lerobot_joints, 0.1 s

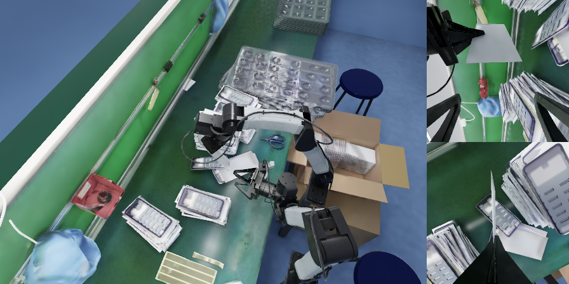R joints 20 122 127 -79 16 43, 451 -92 206, 34 -16 -92, -42 -91 0, 0. L joints -56 92 27 57 -54 80, 311 -13 170, 100 -3 -8, -8 -6 -99, 98. Camera 221 440 1075, 22 -52 -83, -92 -39 0
{"right_j1.pos": 20.3, "right_j2.pos": 122.0, "right_j3.pos": 127.2, "right_j4.pos": -79.2, "right_j5.pos": 15.9, "right_j6.pos": 43.2, "right_grip.pos": 0, "left_j1.pos": -56.5, "left_j2.pos": 92.1, "left_j3.pos": 27.0, "left_j4.pos": 57.5, "left_j5.pos": -54.4, "left_j6.pos": 79.7, "left_grip.pos": 100}

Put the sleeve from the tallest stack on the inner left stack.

{"right_j1.pos": 19.1, "right_j2.pos": 123.1, "right_j3.pos": 127.8, "right_j4.pos": -79.8, "right_j5.pos": 12.2, "right_j6.pos": 45.3, "right_grip.pos": 0, "left_j1.pos": -58.1, "left_j2.pos": 97.0, "left_j3.pos": 26.8, "left_j4.pos": 67.9, "left_j5.pos": -56.1, "left_j6.pos": 87.7, "left_grip.pos": 100}
